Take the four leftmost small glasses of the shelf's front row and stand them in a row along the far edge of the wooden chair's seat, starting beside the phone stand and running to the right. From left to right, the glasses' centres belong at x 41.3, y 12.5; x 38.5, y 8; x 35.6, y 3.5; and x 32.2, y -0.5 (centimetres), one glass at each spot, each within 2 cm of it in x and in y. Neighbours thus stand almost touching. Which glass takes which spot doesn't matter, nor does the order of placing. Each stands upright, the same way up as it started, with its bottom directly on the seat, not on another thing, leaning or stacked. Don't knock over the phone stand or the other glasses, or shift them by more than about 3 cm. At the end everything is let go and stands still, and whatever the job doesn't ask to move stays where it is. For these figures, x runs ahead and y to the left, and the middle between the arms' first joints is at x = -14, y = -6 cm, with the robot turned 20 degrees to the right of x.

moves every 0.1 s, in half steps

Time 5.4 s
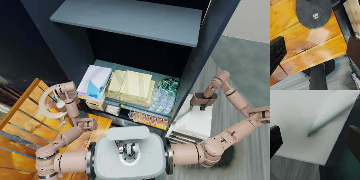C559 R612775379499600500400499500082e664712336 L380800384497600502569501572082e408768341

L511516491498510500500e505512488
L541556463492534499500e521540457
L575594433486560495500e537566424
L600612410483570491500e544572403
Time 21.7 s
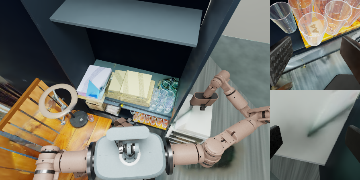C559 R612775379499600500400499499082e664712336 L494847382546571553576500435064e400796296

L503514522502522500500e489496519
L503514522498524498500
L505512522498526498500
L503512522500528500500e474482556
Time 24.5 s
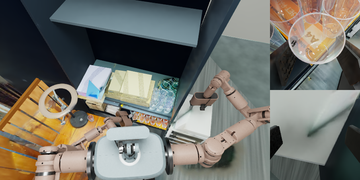C559 R612775379499600500400499499082e664712336 L499854391563570533547500412048e399791311

L483486487500488500500
L483488485500480500500
L485488487500474500500
L487488485500470500500
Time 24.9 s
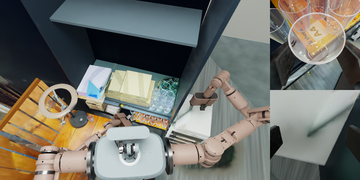C559 R612775379499600500400499499082e664712336 L495852389557571541558500419048e401794301

L487488485500468500500
L487488483498470500500
L487488483498472500500e530504446
L487486485500478500500e506502466
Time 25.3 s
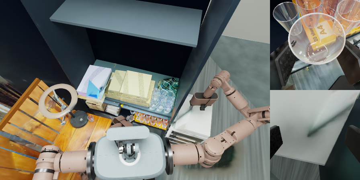C559 R612775379499600500400499499082e664712336 L492849387546571554577499436048e411796286

L485486485502488500500
L493492491
L498500496
hold
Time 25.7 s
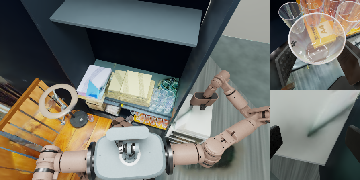C559 R612775379499600500400499499082e664712336 L491847385544570556579499439048e411796283

hold
L486502505500494500500e502500496
L447508519498478500500e503500484
L398516533496458500500e506500470
L353520537496444498500e507498456
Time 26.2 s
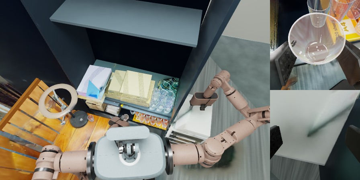C559 R612775379499600500400499499082e664712336 L475849390531571563591498458048e412796278

L316524526496434500500e508496446
L299524507498430502500e510494443
L298522491500434504500e510492443
L319516476502444506500e509492450
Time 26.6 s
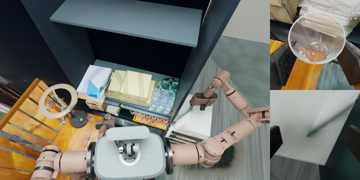C559 R612775379499600500400499499082e664712336 L434853392497571570600498506048e413795268

L354510470502454506500e507492458
L411506476502472504500e506494474
L467502490502490502500e503498488
L494500498
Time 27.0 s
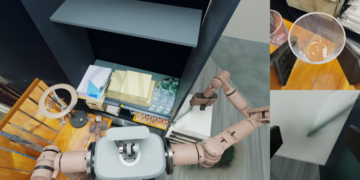C559 R612775379499600500400499499082e664712336 L418855388483570569597500524048e414794263

hold
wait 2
L490504503500496500500
L482510505500492500500
L480510507500482500500e490506527
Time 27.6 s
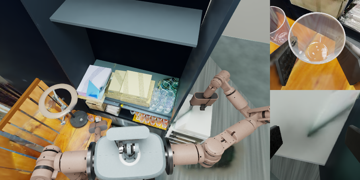C559 R612775379499600500400499499082e664712336 L416856388480571568596499529048e415794264

L479510509500472500500e497506540
L483506511500470502500
L486506507500470502500
L488508507500468500500e517500551
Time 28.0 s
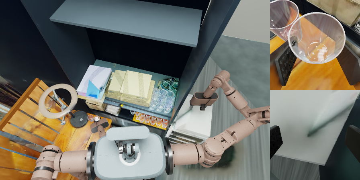C559 R612775379499600500400499499082e664712336 L412858389465571561586498551048e419794272

L490512507500468500500e504502560
L491508511500480504500
L491510507500488502500
L496510504e470506524
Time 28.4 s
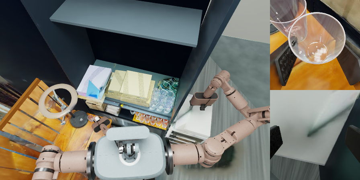C559 R612775379499600500400499499082e664712336 L411861390457571556578499563048e420794280

L496508502e456510523
L496504502
L498504502
L500502502500500500517e477504515
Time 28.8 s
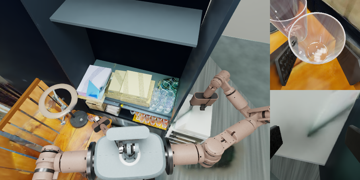C559 R612775379499600500400499499082e664712336 L410862391456571556578499563053e415795282

L500500500500500500517e479504513
L498500502500502502507
hold
hold
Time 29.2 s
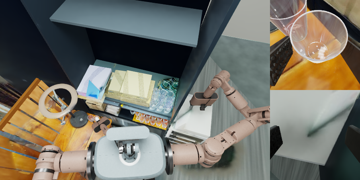C559 R612775379499600500400499499082e664712336 L410862390456571556578499562064e412796284

hold
L502494496
L507490492
L509484487e480504505
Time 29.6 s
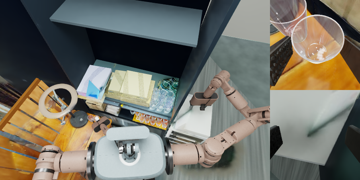C559 R612775379499600500400499499082e664712336 L411860390456570556578499562064e412796283

L511484485e473504508
L509482487500504502500
L511482487500508500500
L507484482500518500500e451506481
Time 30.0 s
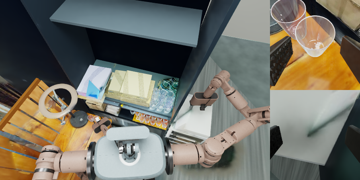C559 R612775379499600500400499499082e664712336 L413856387459570558581499559064e407796282

L505484480500526500500e427506475
L499486478498532500500
L498486476498534500500
L494486476500532500500
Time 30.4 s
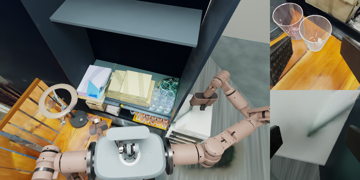C559 R612775379499600500400499499082e664712336 L414852383473571565592499539064e392797276

L493488478500532500500
L495486478500524502500
L495484478500516502500
L499492486500508500500
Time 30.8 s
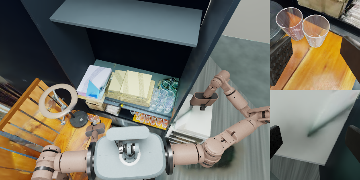C559 R612775379499600500400499499082e664712336 L413849380483570569597500524064e380795271

L498500496
hold
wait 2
L526508502498506500500e510502507
L596520508494524498500e535508522
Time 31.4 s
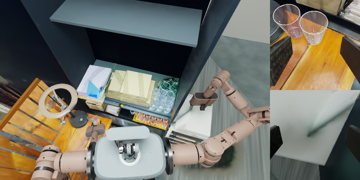C559 R612775379499600500400499499082e664712336 L418851379486572569598500519064e382795272

L681526514490546495500e565512544
L749516518490560495500e592512564
L788494515496570496500e607506577
L794470507504574494500e609496579
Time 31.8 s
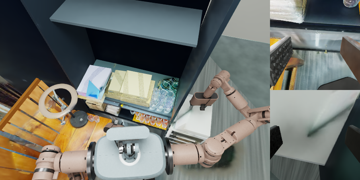C559 R612775379499600500400499499082e664712336 L470854381519575564596499472064e399797284

L765452499508568495500e599486573
L713446496510554497500e584482562
L631458496508532497500e554486540
L550480499502512498500e521494515
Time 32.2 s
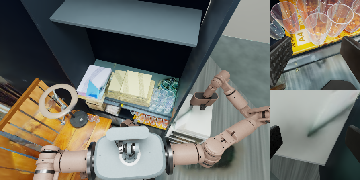C559 R612775379499600500400499499082e664712336 L507845380542570558582499442064e413795294

L512496499
hold
hold
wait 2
L501506508500504500500
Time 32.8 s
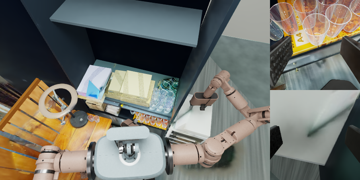C559 R612775379499600500400499499082e664712336 L508845380542571557581499441064e414794295

L505514514500510500500
L505516518502518500500e493498510
L503516520500522500500e489498515
L505516518498524498500
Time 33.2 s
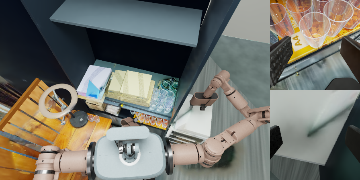C559 R612775379499600500400499499082e664712336 L509849383550571550572500430064e411794299

L507514518500530498500
L505514520500530500500e472486554
L505514522500528500500e485484549
L509516517498522498500
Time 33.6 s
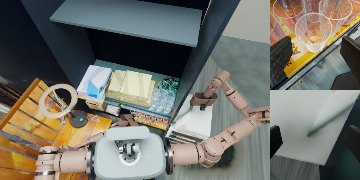C559 R612775379499600500400499499082e664712336 L511852386560571538555499416064e406791310

L511516517500518500500
L511516515500510502500e521492513
L513514513e535500490
L518516507
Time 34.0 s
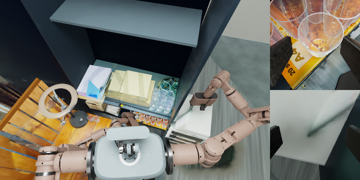C559 R612775379499600500400499499082e664712336 L513856390561571535549500413064e408789315

L518514505
L512510507
L510508507
L506504504500500498495e515502491
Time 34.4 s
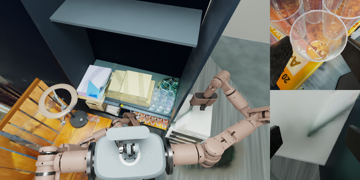C559 R612775379499600500400499499082e664712336 L515858391561571535549500413063e411788315

L502500500500500498495e511504489
L500500500500498500491
L502500498500500500491
L502500500500500500491
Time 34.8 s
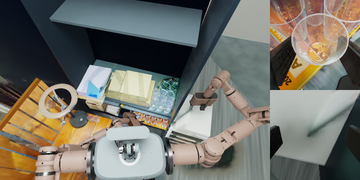C559 R612775379499600500400499499082e664712336 L515858391562571535549500413052e413788314

L500500500500500500491
L500500500500500500491
L500500500500500500491
L500500500500500500495
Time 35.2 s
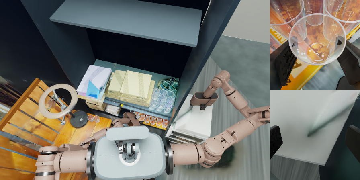C559 R612775379499600500400499499082e664712336 L515858391562571535549500413048e413788314

L500500500500500500495
L496494498500500500495
L492490495500500500505
L490486493
